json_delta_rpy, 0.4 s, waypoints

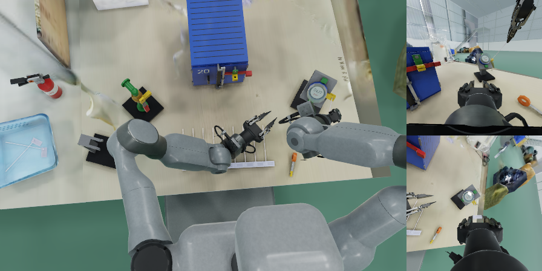R 402 -358 242, 35 -51 -79, 17 -79 59, 37. L 452 -195 79, 57 -78 -28, -81 -59 0, 32. Camera 109 85 1492, 20 -1 -98, -8 -100 0

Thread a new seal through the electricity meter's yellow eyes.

{"right": {"position": {"x": 2.5, "y": -1.7, "z": -4.6}, "rotation": {"roll": 0.0, "pitch": 0.1, "yaw": -0.1}, "grip": 0.34}, "left": {"position": {"x": 0.1, "y": -0.1, "z": 0.1}, "grip": 0.37}}
